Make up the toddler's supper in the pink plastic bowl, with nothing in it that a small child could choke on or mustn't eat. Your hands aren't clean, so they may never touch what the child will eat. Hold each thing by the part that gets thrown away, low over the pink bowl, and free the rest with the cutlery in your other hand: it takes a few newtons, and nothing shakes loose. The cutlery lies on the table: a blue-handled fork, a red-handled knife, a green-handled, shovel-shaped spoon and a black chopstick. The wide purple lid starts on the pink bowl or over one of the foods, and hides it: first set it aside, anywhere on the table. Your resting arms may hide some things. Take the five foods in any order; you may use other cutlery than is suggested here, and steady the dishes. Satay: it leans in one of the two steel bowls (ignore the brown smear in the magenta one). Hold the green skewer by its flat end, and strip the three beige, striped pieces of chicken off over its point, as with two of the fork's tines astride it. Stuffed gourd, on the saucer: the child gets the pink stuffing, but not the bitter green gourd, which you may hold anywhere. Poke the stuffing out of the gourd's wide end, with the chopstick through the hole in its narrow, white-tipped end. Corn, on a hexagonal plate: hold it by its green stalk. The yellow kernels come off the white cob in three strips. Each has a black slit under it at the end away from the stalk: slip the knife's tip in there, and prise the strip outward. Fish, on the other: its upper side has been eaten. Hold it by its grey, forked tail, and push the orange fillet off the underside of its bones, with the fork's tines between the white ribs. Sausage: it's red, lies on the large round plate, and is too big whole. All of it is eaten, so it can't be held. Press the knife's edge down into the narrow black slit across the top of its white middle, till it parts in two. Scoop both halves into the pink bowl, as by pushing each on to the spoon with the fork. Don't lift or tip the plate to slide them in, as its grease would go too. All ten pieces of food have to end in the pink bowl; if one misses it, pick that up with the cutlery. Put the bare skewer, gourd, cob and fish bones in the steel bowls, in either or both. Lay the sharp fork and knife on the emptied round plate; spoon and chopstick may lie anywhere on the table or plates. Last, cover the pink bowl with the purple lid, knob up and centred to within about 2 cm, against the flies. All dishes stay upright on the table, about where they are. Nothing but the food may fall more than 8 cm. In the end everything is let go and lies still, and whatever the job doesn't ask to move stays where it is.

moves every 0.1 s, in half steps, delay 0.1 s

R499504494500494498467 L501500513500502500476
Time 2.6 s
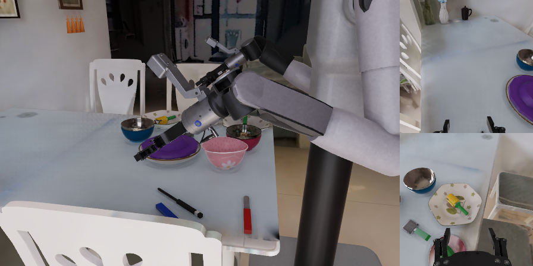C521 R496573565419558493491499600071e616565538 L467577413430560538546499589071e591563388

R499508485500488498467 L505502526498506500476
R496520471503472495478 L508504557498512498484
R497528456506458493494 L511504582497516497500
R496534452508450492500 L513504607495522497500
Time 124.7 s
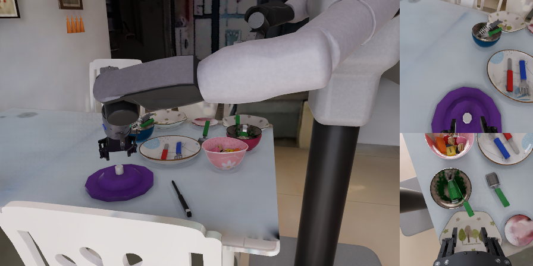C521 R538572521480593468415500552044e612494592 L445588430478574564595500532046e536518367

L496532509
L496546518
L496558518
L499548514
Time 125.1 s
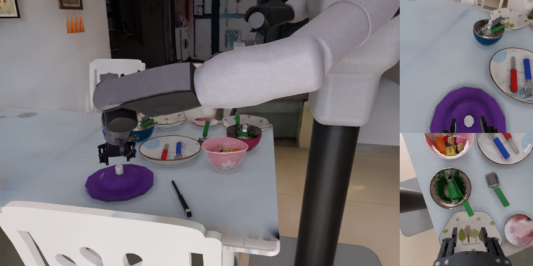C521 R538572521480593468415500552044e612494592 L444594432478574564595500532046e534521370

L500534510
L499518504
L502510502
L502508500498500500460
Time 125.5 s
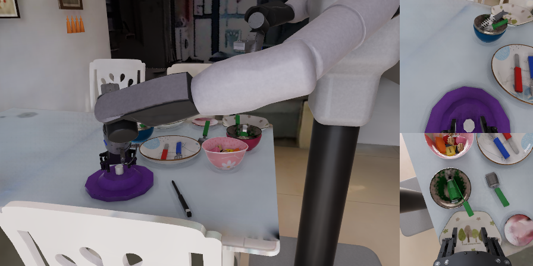C521 R538572521480593468415500552044e612494592 L443599434478574564595500532046e533523373

L502508500498500500460
L502506502500500500467
L500506500500500500481
L500506500498500500481
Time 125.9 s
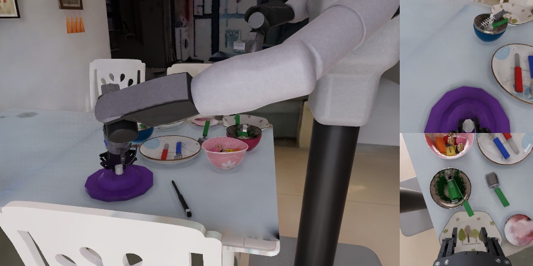C521 R538572521480593468415500552044e612494592 L443599434478574563595500532020e533523373

L502506500498500500481
L502506500
L502506498
L502506498
L502506498
L502506498
L502506498
L502506500
L502506500
L502490498
L502474498
L511452505500502500490
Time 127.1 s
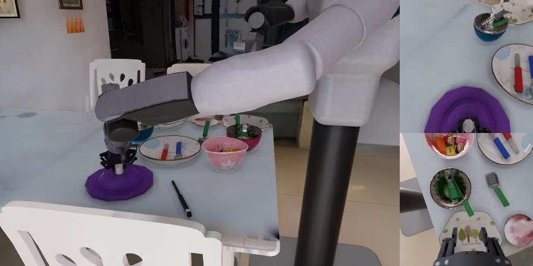C521 R538572521480593468415500552044e612494592 L444598434479575562595500532020e533523372

L518432510502504500490
L550430525504512501490
L579436534503520503490
L602444541502524500490
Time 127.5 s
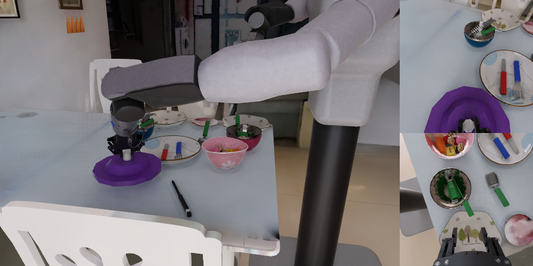C521 R538572521480593468415500552044e612494592 L452588437483575563596500527020e537518366

L609448542502524500490
L615450546502524500490e542488460
L615454546502524500490e538492467
L616466548502526500490
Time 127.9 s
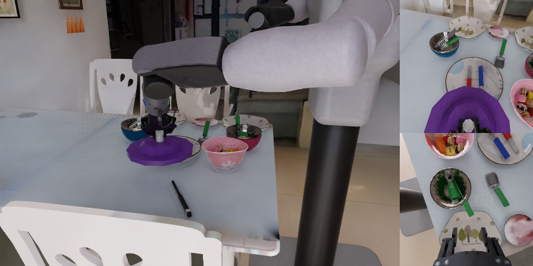C521 R538572521480593468415500552044e612494592 L474578445493575566599500510020e545514357

L619476546502528500490
L621484545500528500490
L622490543500526500490
L613494543502524500490
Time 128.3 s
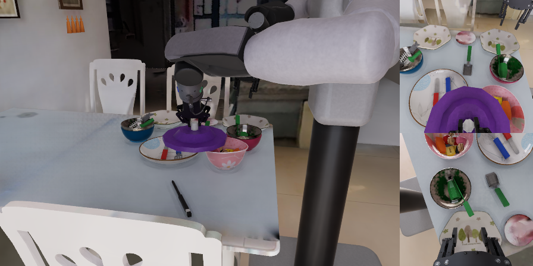C521 R538572521480593468415500552044e612494592 L495574453504575566600500494020e550512353

L604496539502522500490
L574512526500516498490
L546526516500510498490e505520503
L519536508e505524505
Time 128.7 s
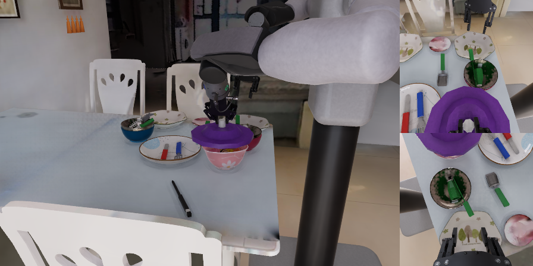C521 R538572521480593468415500552044e612494592 L515576460514575564598500478020e552512351

L508536508
L499526504
L502514502
L500504502502500500522
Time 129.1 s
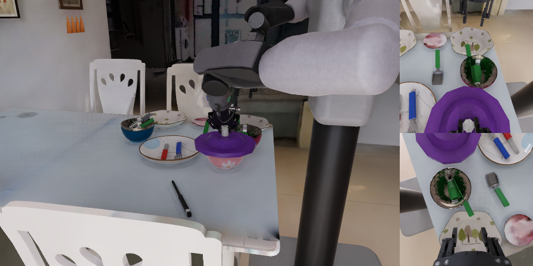C521 R538572521480593468415500552044e612494592 L517582461516575564597499477020e552516352

L500502502502500500522
L500500502500500500519
hold
hold
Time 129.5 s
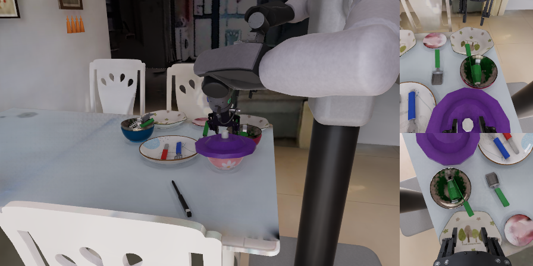C521 R538572521480593468415500552044e612494592 L517583461515575564597500477041e552516352

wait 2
L498484502
L498472500
L498444498
L495426493
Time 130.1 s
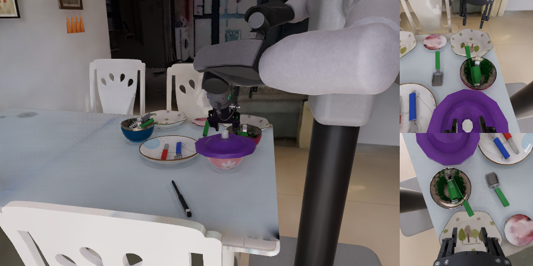C521 R538572521480593468415500552044e612494592 L518579461516575564597499477041e552515352

L490412481
L488410473
L489432477
L491456486
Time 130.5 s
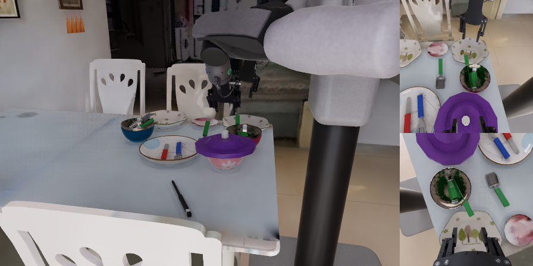C521 R538572521480593468415500552044e612494592 L517563458516575564597499477041e554509349

L497480493
L497492497
hold
hold
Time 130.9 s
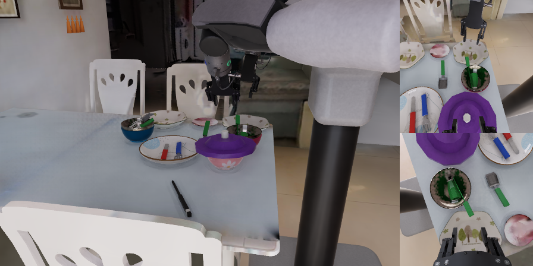C521 R538572521480593468415500552044e612494592 L516560456516575564597499477041e555508349

hold
hold
hold
hold
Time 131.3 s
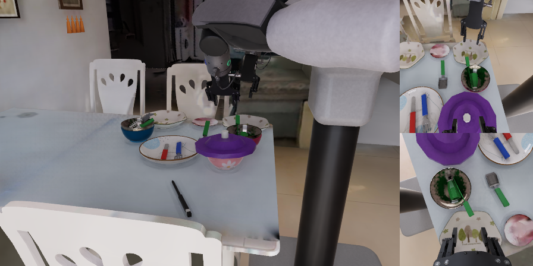C521 R538572521480593468415500552044e612494592 L516560456516575564597499477041e555507349

hold
hold
hold
hold
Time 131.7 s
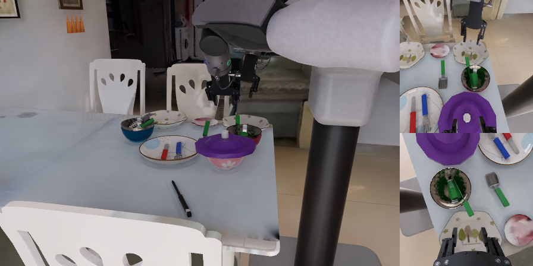C521 R538572521480593468415500552044e612494592 L516560456516575564597499477041e555507349

hold
hold
hold
hold
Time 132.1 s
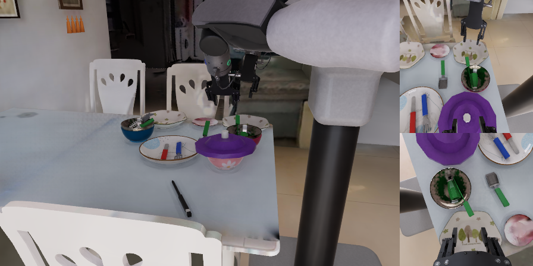C521 R538572521480593468415500552044e612494592 L516560456516575564597499477041e555507349

done
